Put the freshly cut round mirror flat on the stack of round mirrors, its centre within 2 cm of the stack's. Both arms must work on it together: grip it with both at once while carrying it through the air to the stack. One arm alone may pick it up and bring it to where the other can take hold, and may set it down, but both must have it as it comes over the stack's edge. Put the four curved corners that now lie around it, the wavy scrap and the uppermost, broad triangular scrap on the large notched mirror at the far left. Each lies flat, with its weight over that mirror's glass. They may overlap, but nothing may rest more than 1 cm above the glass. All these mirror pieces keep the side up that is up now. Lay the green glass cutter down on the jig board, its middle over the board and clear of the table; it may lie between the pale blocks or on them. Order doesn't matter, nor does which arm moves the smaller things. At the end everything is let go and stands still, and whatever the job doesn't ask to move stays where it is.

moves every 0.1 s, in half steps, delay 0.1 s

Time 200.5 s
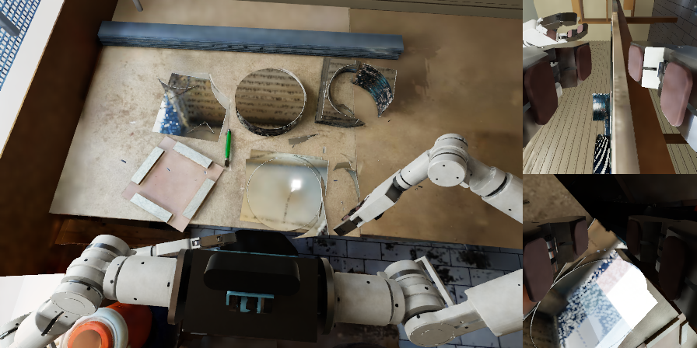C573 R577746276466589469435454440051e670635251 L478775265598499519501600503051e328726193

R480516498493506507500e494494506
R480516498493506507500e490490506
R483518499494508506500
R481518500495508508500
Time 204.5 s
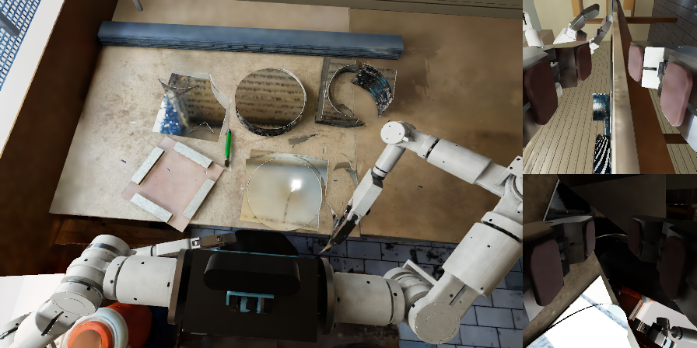C573 R578768269466568435465427442051e656648283 L478775265598499519501600503051e328726193

R502468503
R537456518513500494500
R571444532523500488500
R579438536526500489500
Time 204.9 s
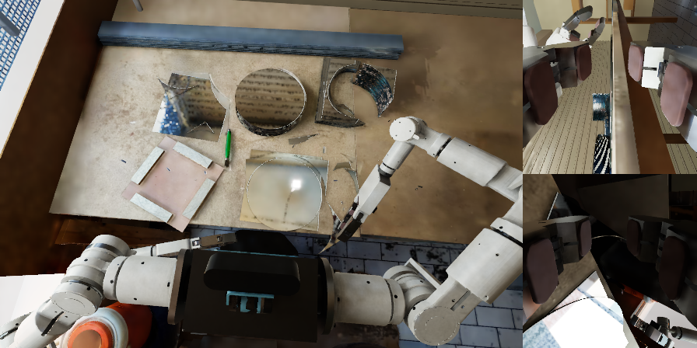C573 R584759271468573439463431437051e658642276 L478775265598499519501600503051e328726193

R577440535528500488500
R577440535527502486500
R579438534527500486500
R543464521515500493500
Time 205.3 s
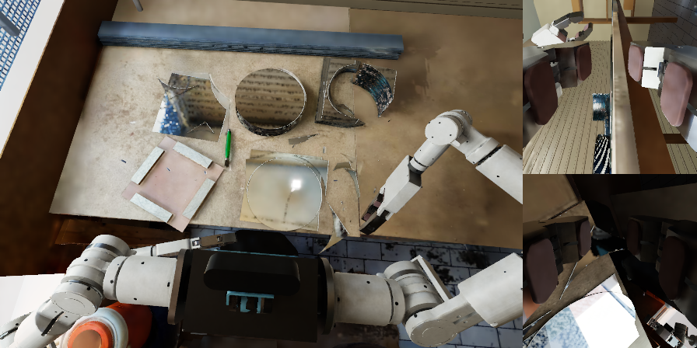C573 R602746278477586455457449425051e663631259 L478775265598499519501600503051e328726193

R507492507
hold
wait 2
R498502497499502503500e509506495
R491510489496506512500e527526491
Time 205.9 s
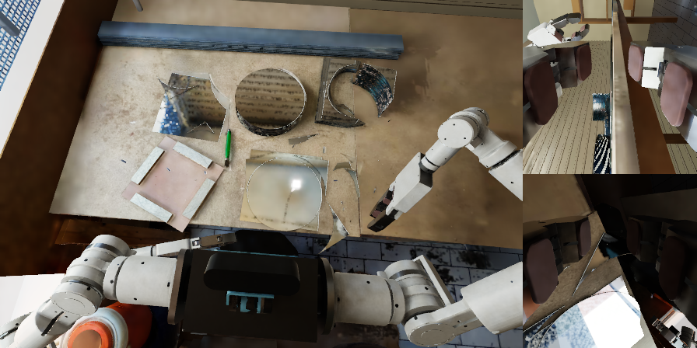C573 R605744280478588458456453424051e665630253 L478775265598499519501600503051e328726193

R482518478490512522500e548550487
R474524469487518532500e564572478
R468526463484524538500e574592464
R468526459481530542500e575606447
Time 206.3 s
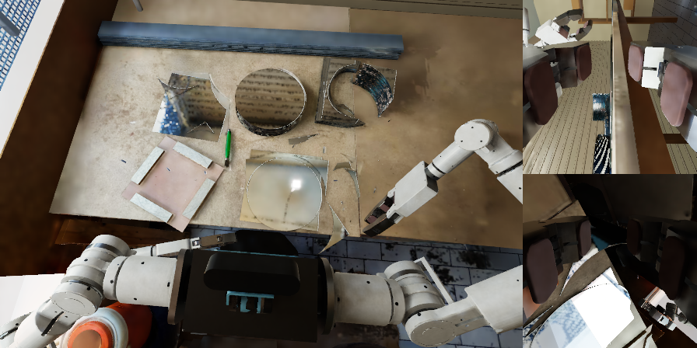C573 R601748274458579455459439432051e675641249 L478775265598499519501600503051e328726193

R469524460480534545500e571612428
R473522463480538545500e561610411
R479518466481542542500e546602395
R487516471482544537500e530590383
